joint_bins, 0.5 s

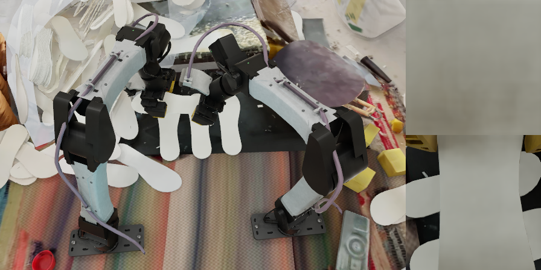R joints 26 86 74 -47 -22 -44, 308 -28 202, 26 55 -80, 96 -27 12, 84. L joints -24 112 105 -78 9 -97, 347 67 166, 2 -18 -98, 96 -28 7, 75. Camera -202 -1 893, 50 -4 -86, -9 -100 -1

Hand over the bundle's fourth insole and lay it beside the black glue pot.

129 138 128 137 127 126 231 128 128 128 128 128 128 190
